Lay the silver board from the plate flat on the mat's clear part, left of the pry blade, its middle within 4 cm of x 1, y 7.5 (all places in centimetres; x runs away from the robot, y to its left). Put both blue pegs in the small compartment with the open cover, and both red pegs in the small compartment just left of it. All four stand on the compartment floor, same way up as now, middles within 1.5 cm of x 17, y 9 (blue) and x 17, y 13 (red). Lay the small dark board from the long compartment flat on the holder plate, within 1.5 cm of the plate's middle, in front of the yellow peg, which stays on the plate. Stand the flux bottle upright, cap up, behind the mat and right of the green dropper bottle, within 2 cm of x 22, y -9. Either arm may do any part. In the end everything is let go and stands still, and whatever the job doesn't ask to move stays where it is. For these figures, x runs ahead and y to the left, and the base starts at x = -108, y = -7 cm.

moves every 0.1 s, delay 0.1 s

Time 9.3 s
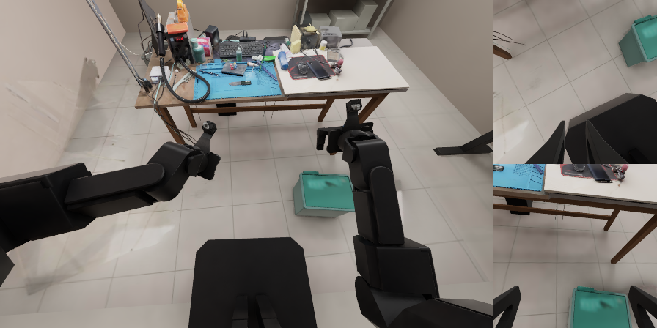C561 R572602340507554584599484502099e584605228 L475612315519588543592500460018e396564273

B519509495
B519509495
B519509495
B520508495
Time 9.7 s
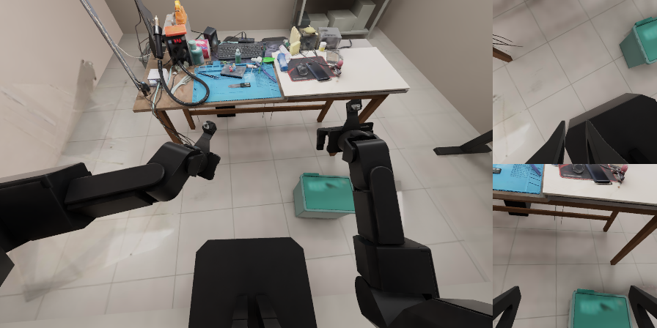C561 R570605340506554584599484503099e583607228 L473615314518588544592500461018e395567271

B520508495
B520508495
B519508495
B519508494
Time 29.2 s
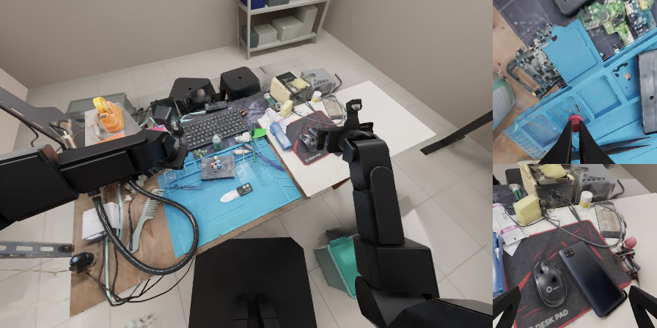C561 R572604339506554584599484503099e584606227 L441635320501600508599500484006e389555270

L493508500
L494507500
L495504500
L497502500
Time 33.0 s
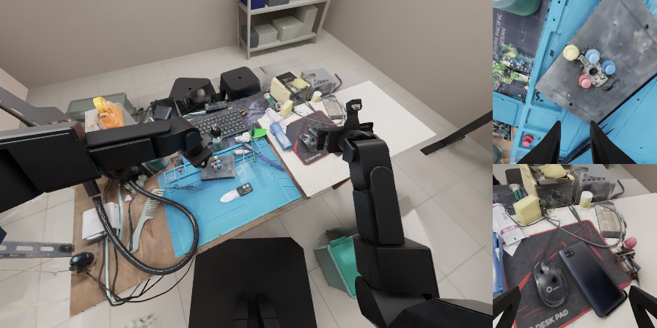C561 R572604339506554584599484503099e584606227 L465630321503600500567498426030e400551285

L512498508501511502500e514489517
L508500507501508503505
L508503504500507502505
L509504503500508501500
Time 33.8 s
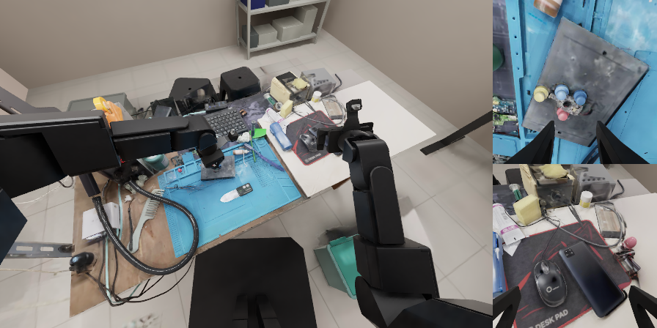C561 R572604339506554584599484503099e584606227 L472632323501600499552498415038e407550292

L500506504e506496506
L499504504501502501500
L499501505
L498499505
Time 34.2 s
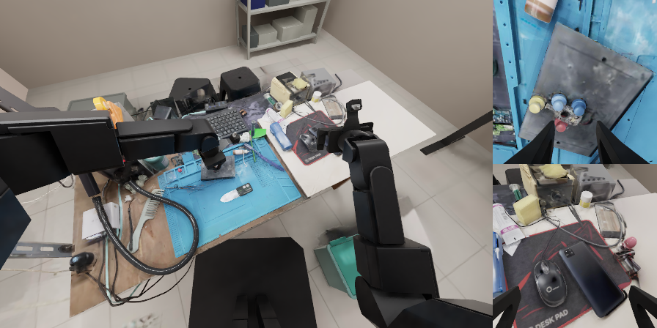C561 R572604339506554584599484503099e584606227 L473635323501600499550499413038e409550293

L498498504
L499497504
L499497504
L499498503
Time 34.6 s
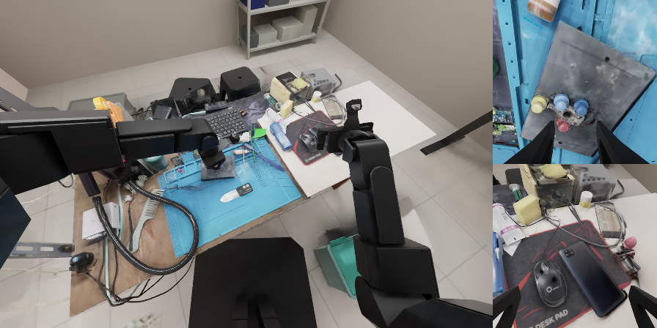C561 R572604339506554584599484503099e584606227 L472635323501600500550499413038e409550293

hold
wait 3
L500503501
L500506501500501500500
L499509501
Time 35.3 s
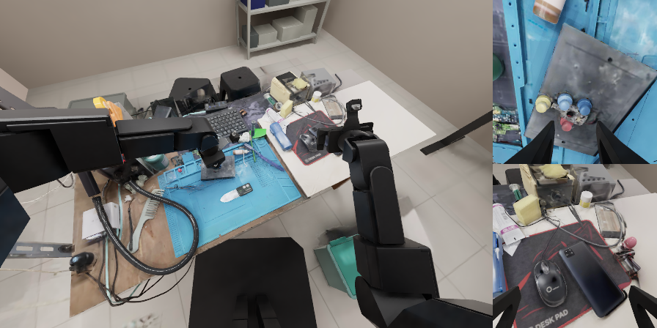C561 R572604339506554584599484503099e584606227 L472635324501600500549500413038e409549293

L499507499
L499508498
L500510498500501501500
L499509498
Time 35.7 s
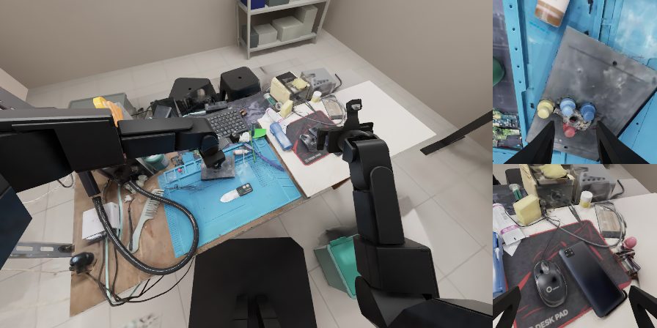C561 R572604339506554584599484503099e584606227 L472636325501600501549500413038e410550294

L500506497
L499504497
L499505497
L499505497
L499504497
L500504496
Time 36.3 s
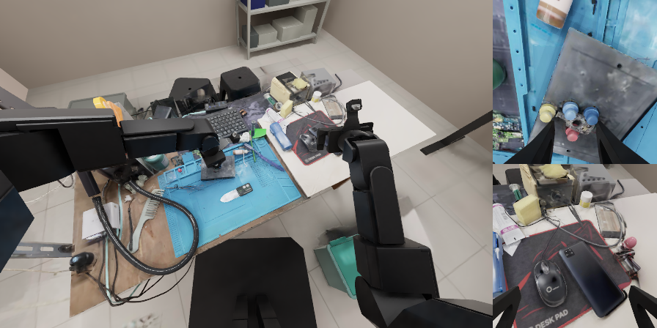C561 R572604339506554584599484503099e584606227 L472637325500600501549501413038e411550294

L500503497
L500502499
hold
hold
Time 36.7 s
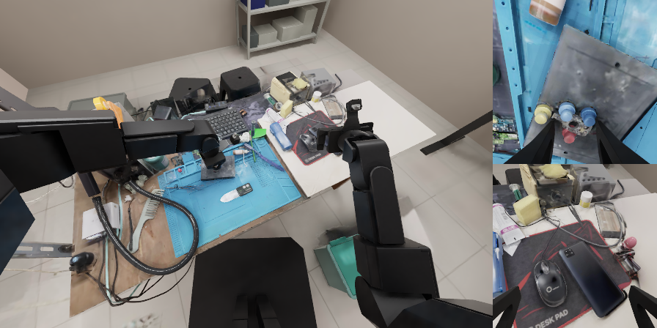C561 R572604339506554584599484503099e584606227 L472638325500600500548500413038e411551294

L500501500500500500482
L500501500500500500482
L500500500500500500491
L500501500500500500495
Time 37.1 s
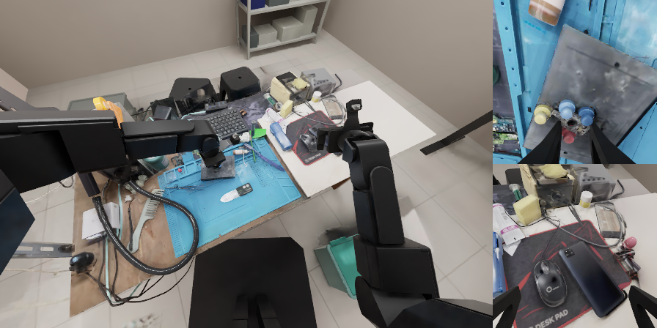C561 R572604339506554584599484503099e584606227 L472638325500600500548500412025e411551294

L500501500500500500495
L500500500500500500495
L499497501500500500505
L499494503
L499487503
L499479503
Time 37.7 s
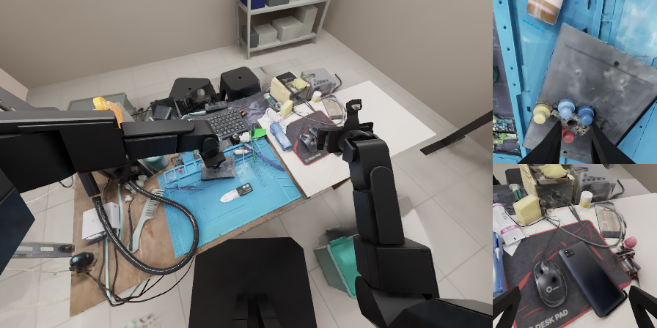C561 R572604339506554584599484503099e584606227 L472638324499600500548500412025e410550294

L500474495501496498500
L499470488501493498500
L498478475501489498500
L500487466501487497500
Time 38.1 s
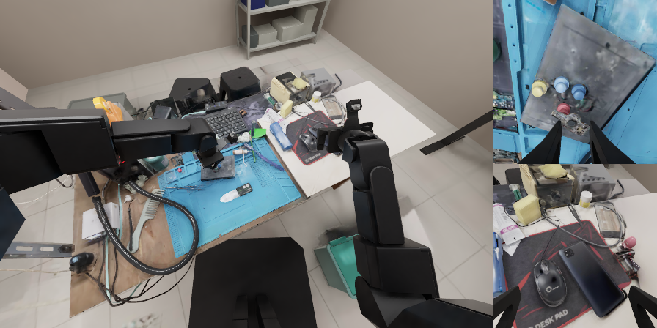C561 R572604339506554584599484503099e584606227 L470632321497600500555502417025e407549292

L502493468499492497500
L499498465499491498500e488504489
L497494468501486498500e488504489
L496495468499492498500
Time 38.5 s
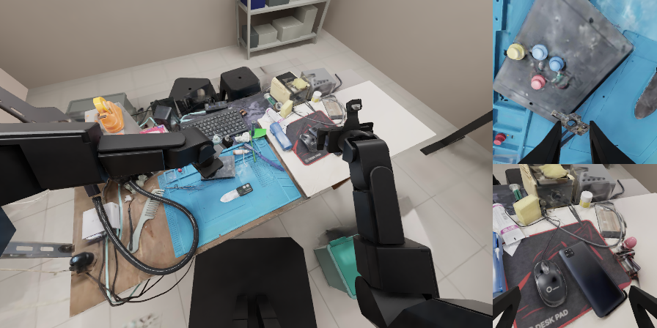C561 R572604339506554584599484503099e584606227 L470629310499600503573502431025e403552287

L497499463498492498500
L495499462499487499500
L497498465498491498500
L498501468499492498500
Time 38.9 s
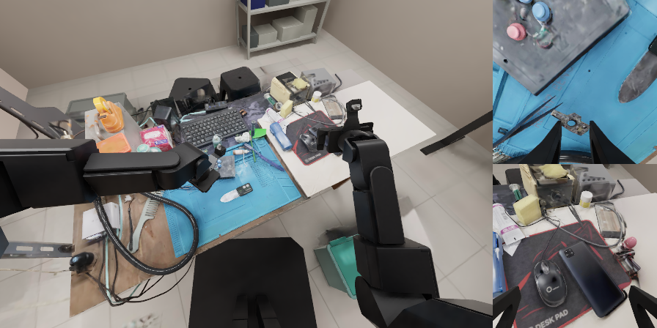C561 R572604339506554584599484503099e584606227 L468630299499600501581501442025e400555283

L497502474501489499500e497510492
L498503475498493499500e498507493
L499507481498498499500
L499511489
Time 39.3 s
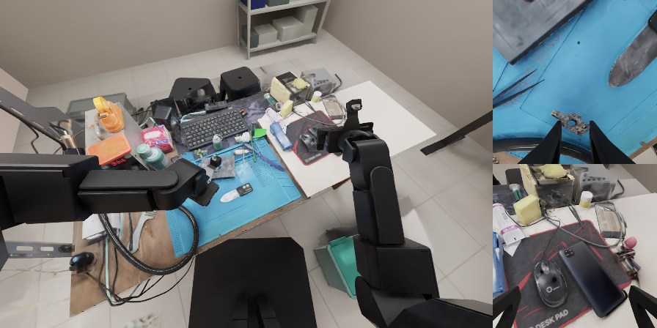C561 R572604339506554584599484503099e584606227 L468632291500600502588501452025e399560280

L498514489498498500500
L497512494
L496510498
L498508499
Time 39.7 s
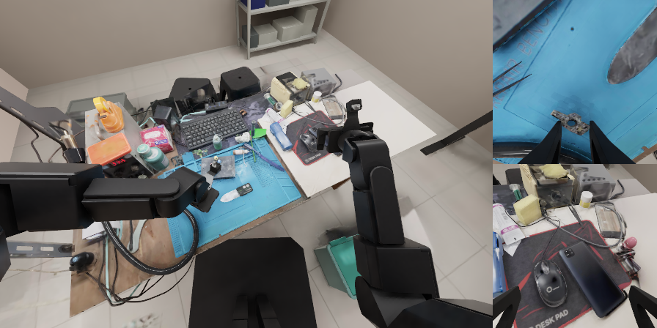C561 R572604339506554584599484503099e584606227 L468636288501600501589500454025e400562277

L499508498
L499507499
L499507499
L499507500
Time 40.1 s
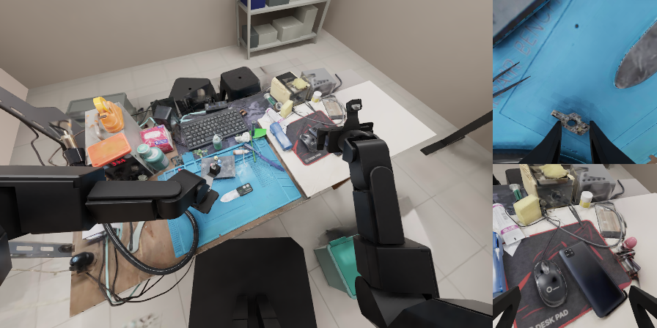C561 R572604339506554584599484503099e584606227 L467639288500600502589501454025e400564277

L499506500
L500503500
hold
hold
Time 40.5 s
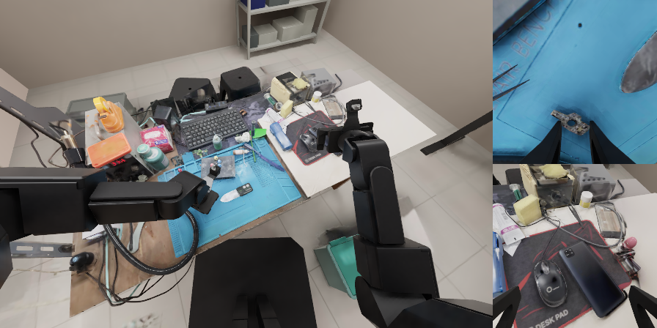C561 R572604339506554584599484503099e584606227 L467641288500600502589501454025e400564276

hold
hold
hold
hold
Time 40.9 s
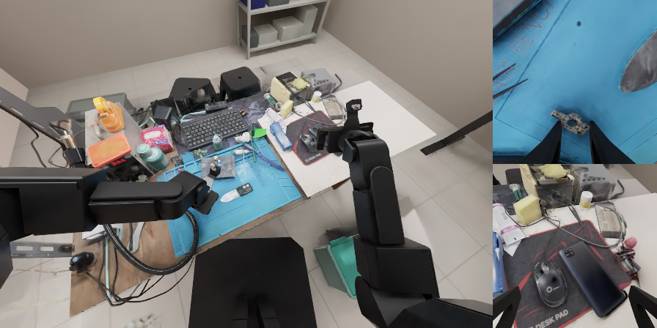C561 R572604339506554584599484503099e584606227 L467641288500600501589501454025e400564276

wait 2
L500500500500499500514
L500500500500499500513
L500500500500500500509
hold
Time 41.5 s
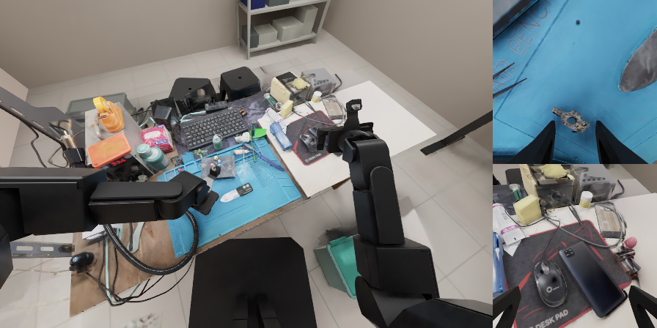C561 R572604339506554584599484503099e584606227 L467641287500600501589500454037e400564276

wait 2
L500495501
L499490502
L500480507
L502470513502500498500
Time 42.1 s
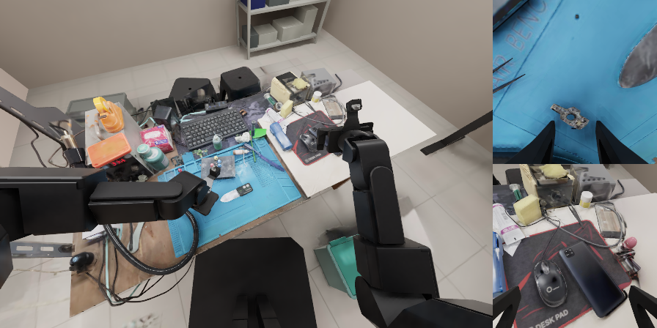C561 R572604339506554584599484503099e584606227 L467640287499600499589500454037e400564277

L503472528504500498500
L502479535503499498500
L500485537503499499500
L498492542504498500500
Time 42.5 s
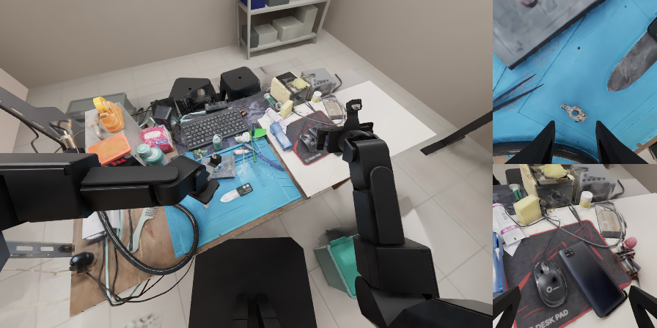C561 R572604339506554584599484503099e584606227 L468632294502600500589498454037e400559280

L501496543504498500500
L502497542504498500500
L502496541503498500485
L501497539503498500485
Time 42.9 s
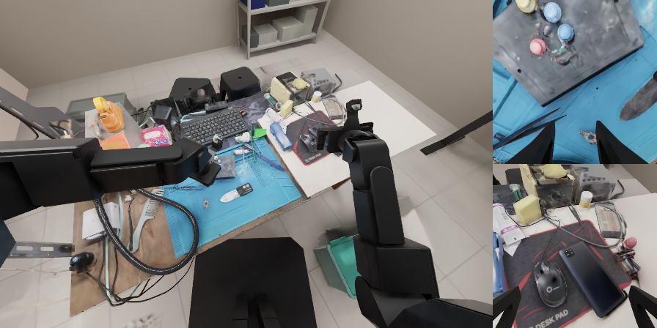C561 R572604339506554584599484503099e584606227 L469631307502600502589499454034e401556284

L501497537504498500492
L499497528503498500500
L498500522
L499502520
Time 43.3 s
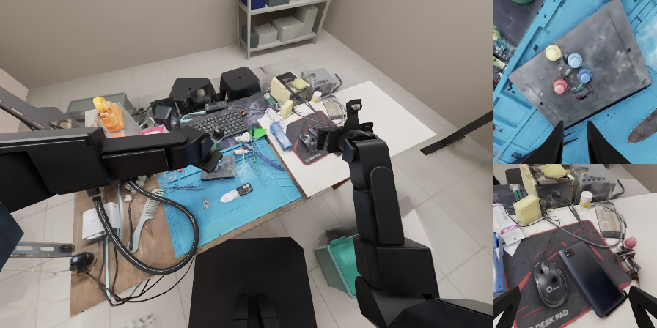C561 R572604339506554584599484503099e584606227 L469631317502600504589500454021e404555287

L500502519
L500501518
L499499515502499499500
L499501511
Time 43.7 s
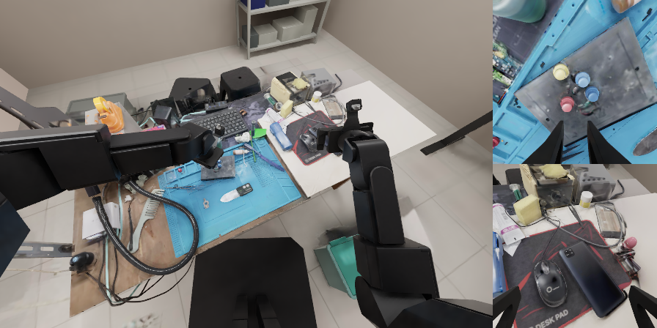C561 R572604339506554584599484503099e584606227 L470633321503600505589500454021e406555288

L498502509
L499505507
L500506506
L500503505
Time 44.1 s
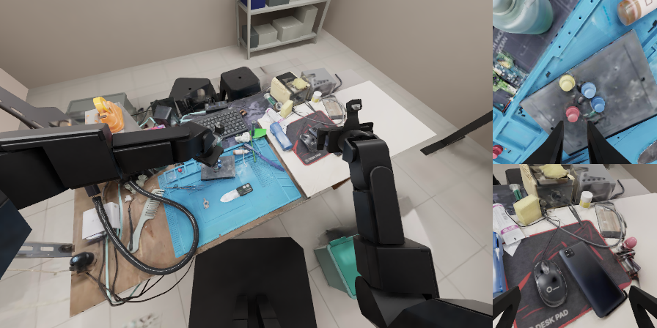C561 R572604339506554584599484503099e584606227 L470634324503600506589500454021e406555288

L499501503
L498500502
L499500502
L499500502
L498500502
L499500502
hold
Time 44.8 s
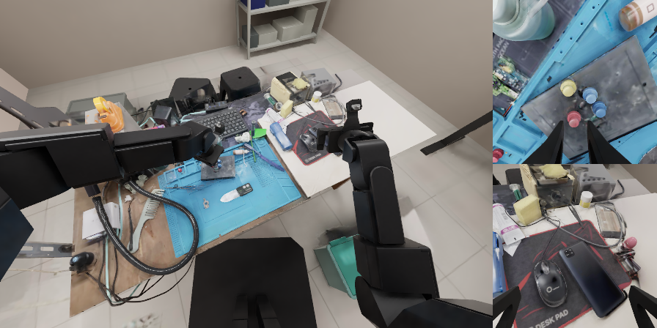C561 R572604339506554584599484503099e584606227 L470634325503600506589500454021e407556288

hold
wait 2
L499504499
L499506499
L498509498
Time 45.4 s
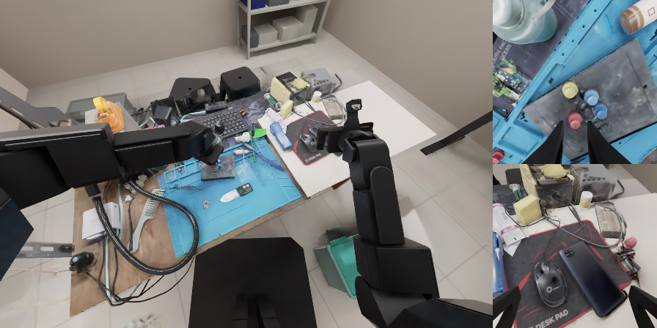C561 R572604339506554584599484503099e584606227 L470634325503600507589500455021e407556288

L499509498
L500506498
L501504498
L502502498
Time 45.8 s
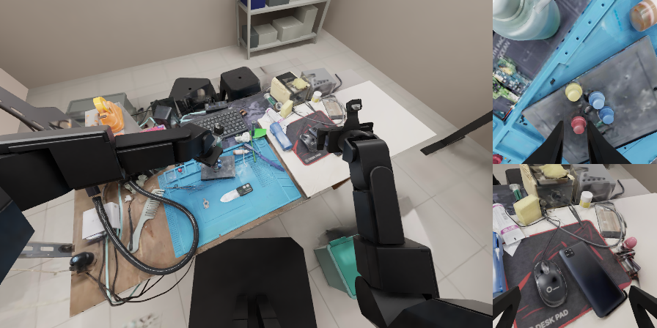C561 R572604339506554584599484503099e584606227 L469636325503600507589500455021e407557288

L502502498
L502502498
L502502498
L502502498
L501502498
L500502499
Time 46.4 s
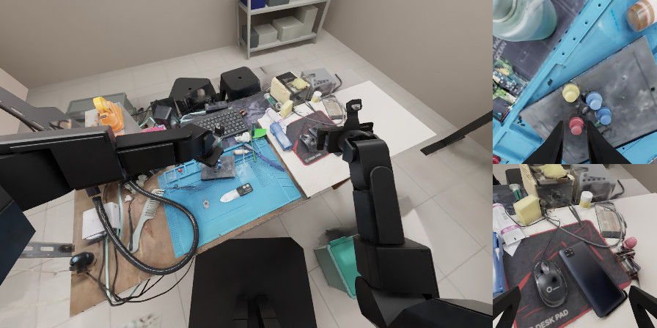C561 R572604339506554584599484503099e584606227 L469636325503600507589500455021e407557288

hold
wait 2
L500500500501500500485
L500500500501500500485
L500500499500500500494
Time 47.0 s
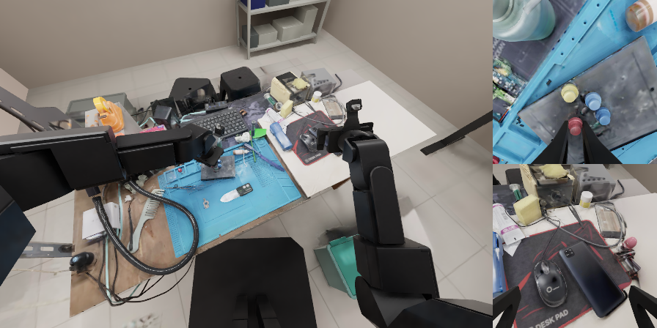C561 R572604339506554584599484503099e584606227 L469637325504600507589500455009e407557288

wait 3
L499498501500500500507
L499494502
L499487502
L500480503
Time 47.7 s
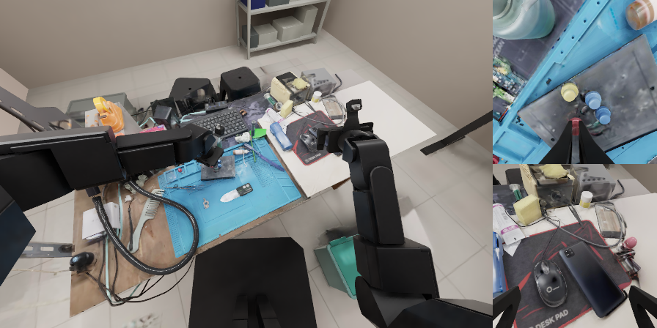C561 R572604339506554584599484503099e584606227 L469636324503600506589500455006e407557288

L488477501502497500500
L474476502503493500500
L462484498502490500500
L462491495501489499500
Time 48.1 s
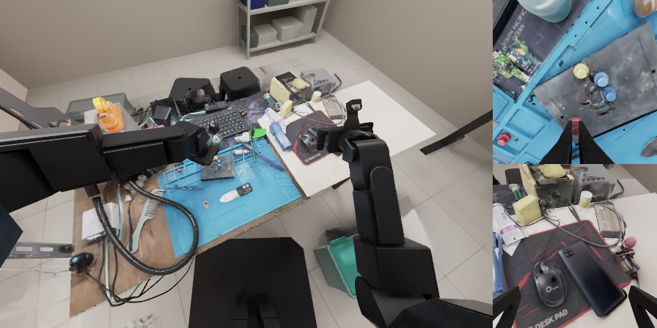C561 R572604339506554584599484503099e584606227 L464631323502600506592501460006e402554285

L467495494500490499500
L467500490499490499500
L469500491500490499500
L470499492500491500500
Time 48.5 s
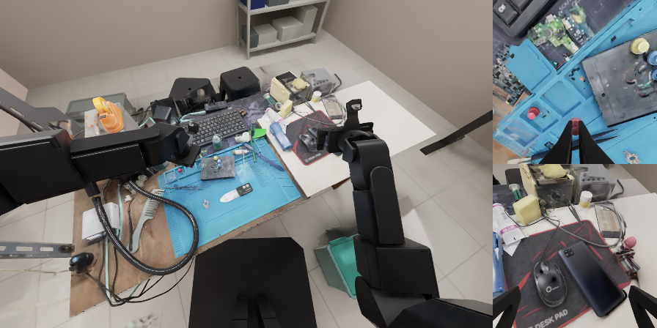C561 R572604339506554584599484503099e584606227 L451630320501600507596501473006e393552278

L481498495500494500500
L489503497501496499500
L493507498501497499500
L490509496499497500500
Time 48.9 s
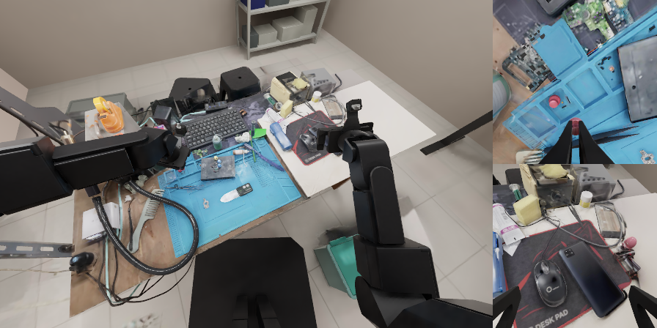C561 R572604339506554584599484503099e584606227 L444631318501600508598501480006e389551273

L489508499499497500500
L488505502500496500500
L489505502500496501500
L491506502
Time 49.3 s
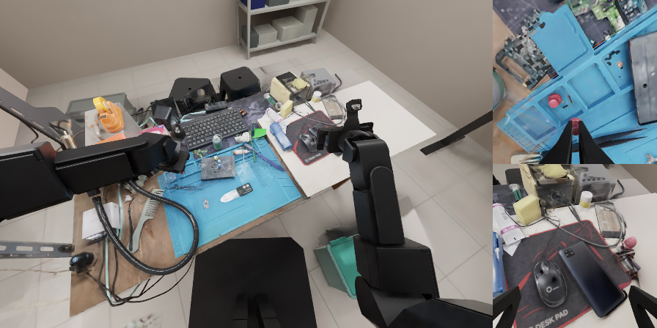C561 R572604339506554584599484503099e584606227 L443634317501600507598500482006e389552272

L493507502
L494508502
L495506502
L496503502
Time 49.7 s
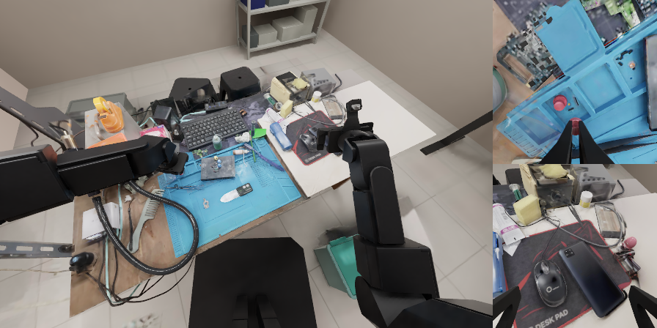C561 R572604339506554584599484503099e584606227 L441637317500600507599501483006e389553271

L498501502
L499501502
L498501502
L499501502
L499500502
hold
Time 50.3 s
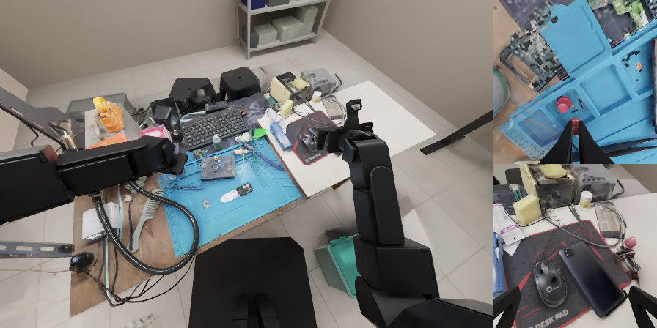C561 R572604339506554584599484503099e584606227 L440637317500600507599501484006e389553271

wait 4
L500503501
L500507500
L500508500
L500508498
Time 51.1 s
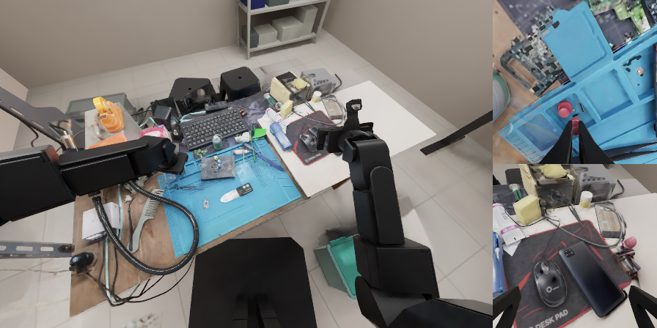C561 R572604339506554584599484503099e584606227 L440638317500600508599501484006e389554271

L500505499500500499514
L499503498500500500512
L498502498500500500508
hold
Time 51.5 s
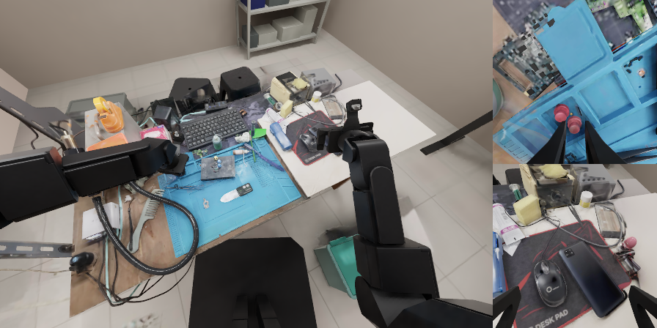C561 R572604339506554584599484503099e584606227 L441640317501600508599500484017e390555271

L498501499
L498501498
L496496500
L495491502
L500481504
L506472504
L525472509502502499500
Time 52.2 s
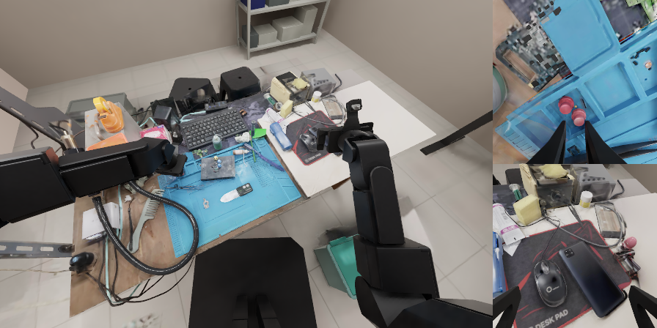C561 R572604339506554584599484503099e584606227 L440638316500600505599501485017e390554271

L536478510503503499500
L540487507502504499500
L543491505501505498500
L539494506501504499500
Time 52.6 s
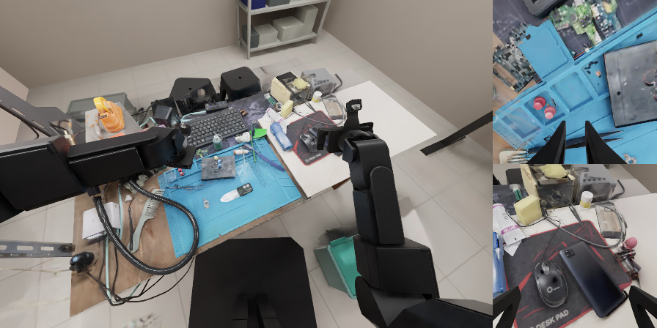C561 R572604339506554584599484503099e584606227 L451631319501600506599500485017e394554277

L537496506501504500500
L537497506502504500500
L531498507502503501500
L526499506501503501500
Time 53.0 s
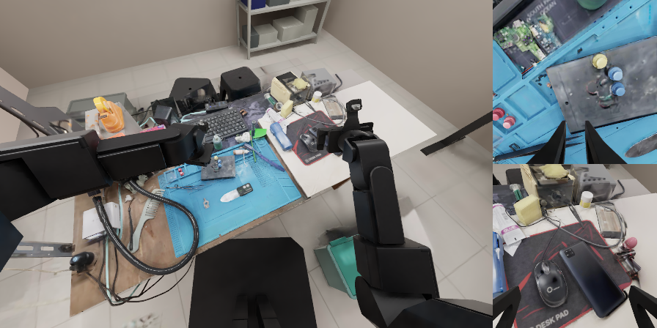C561 R572604339506554584599484503099e584606227 L465630321503600507598498482017e402557284

L519499507
L513501507
L510504506
L510504505
